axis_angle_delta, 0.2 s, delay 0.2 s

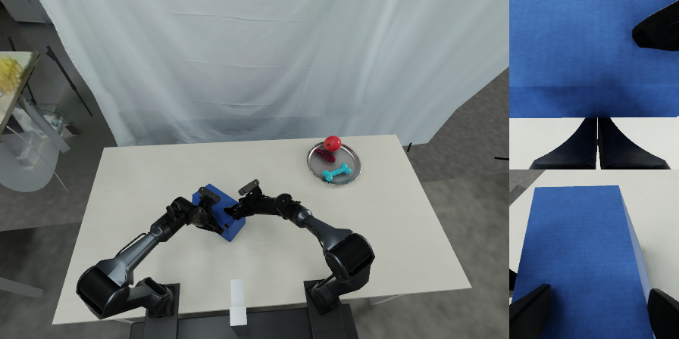R 283 24 174, 30 73 -61, 66 -62 -42, 73. L 228 113 164, 25 -19 -95, -59 -80 0, 0. Camera -149 -11 1054, 56 -4 -83, -3 -100 3

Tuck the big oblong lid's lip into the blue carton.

right position: 0.0 -0.1 -0.2; rotation: -0.82 0.56 -0.16 0.4; gripper: 7.2
left position: 1.5 -1.1 -0.3; rotation: -0.64 -0.76 0.01 1.8
